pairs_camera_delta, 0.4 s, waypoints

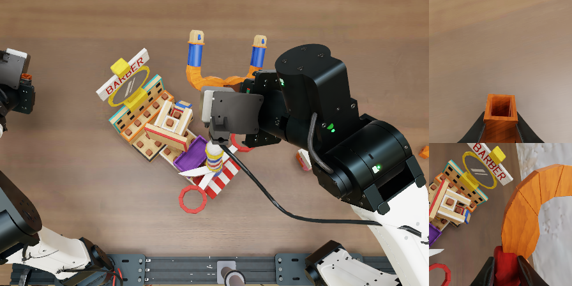R 26 -75 555, -58 -35 74, 12 -93 -35, 19. L -450 -142 858, -3 -46 89, 96 24 16, 19. Camera 896, 1 -29 -96

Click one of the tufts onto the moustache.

R: position x=+19 y=-2 z=+4 rotation rx=+4.7 ry=+14.2 rz=-1.3 grip=-19 | L: position x=+22 y=-59 z=-50 rotation rx=+13.5 ry=-5.7 rz=+12.4 grip=-16
